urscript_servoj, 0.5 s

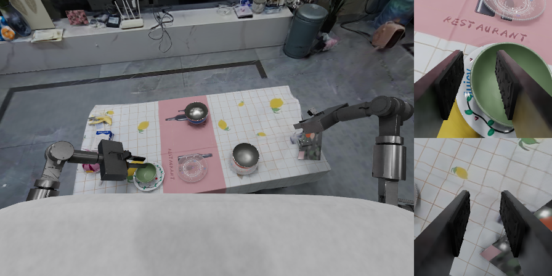R joints 124 -66 -87 -77 41 92 -35, 560 -405 165, 38 32 -87, 54 -84 -7, 27. L joints -85 -85 92 -105 -47 82 61, 413 286 77, 22 -68 -70, -92 -39 9, 28. Torso joints 14. Base. Camera 64 -1 883, 51 0 -86, 1 -100 0
servoj([2.1674, -1.1588, -1.5236, -1.3460, 0.7165, 1.6047, -0.6059]) # right
rq_move(181) # right
servoj([-1.4828, -1.4794, 1.6066, -1.8323, -0.8254, 1.4322, 1.0647]) # left
rq_move(180) # left
set_torso([0.014])
set_base([0.000, 0.000, 0.0000])

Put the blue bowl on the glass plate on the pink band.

rq_move(180) # right
servoj([-1.4880, -1.4730, 1.6066, -1.8868, -0.8252, 1.4721, 1.0212]) # left
rq_move(157) # left
set_base([0.000, 0.000, 0.0007])
